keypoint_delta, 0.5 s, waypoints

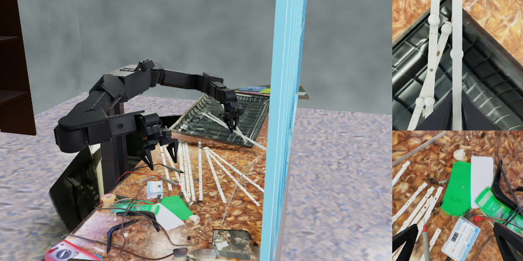R -119 621 1349, 34 83 -45, -78 -1 -62, 99. L 182 685 1882, 15 94 -30, -88 -1 -47, 10. Camera 759, 0 34 94, 100 0 0

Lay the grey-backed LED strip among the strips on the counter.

R500500500501499500501500500 L501474492512499499498497491
